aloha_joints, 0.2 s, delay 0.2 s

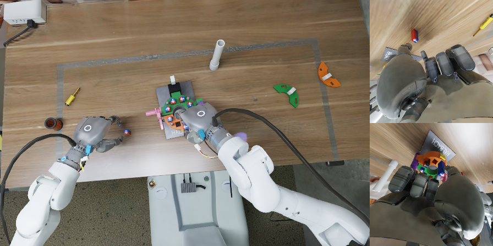R joints -41 -35 -45 -134 -60 -39 58, 450 18 149, -3 17 -99, -100 -5 2, 14, tips -51 -149 233, -51 -169 232, -27 -142 136, -6 -143 132, 16 -145 128. L joints 79 65 0 -118 25 3 -16, 469 241 86, 4 -26 -97, 100 2 3, 31, tips -49 148 226, -48 188 227, -21 153 128, -1 156 123, 20 157 118. Camera 347 29 888, 16 -2 -99, -11 -99 0
[1.371, 1.139, 0.008, -2.058, 0.442, 0.056, -0.272, 0.33, -0.049, 0.148, 0.226, -0.048, 0.188, 0.227, -0.021, 0.153, 0.128, -0.001, 0.156, 0.123, 0.020, 0.157, 0.118, -0.708, -0.615, -0.782, -2.339, -1.049, -0.688, 1.011, 0.14, -0.051, -0.149, 0.233, -0.051, -0.169, 0.232, -0.027, -0.142, 0.136, -0.006, -0.143, 0.132, 0.016, -0.145, 0.128]

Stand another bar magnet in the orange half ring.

[1.371, 1.139, 0.009, -2.058, 0.443, 0.057, -0.273, 0.36, -0.049, 0.149, 0.226, -0.047, 0.188, 0.227, -0.021, 0.153, 0.128, -0.001, 0.156, 0.123, 0.020, 0.157, 0.118, -0.609, -0.558, -0.856, -2.251, -1.053, -0.667, 1.025, 0.00, -0.051, -0.149, 0.233, -0.051, -0.169, 0.232, -0.027, -0.142, 0.136, -0.006, -0.143, 0.132, 0.016, -0.145, 0.128]
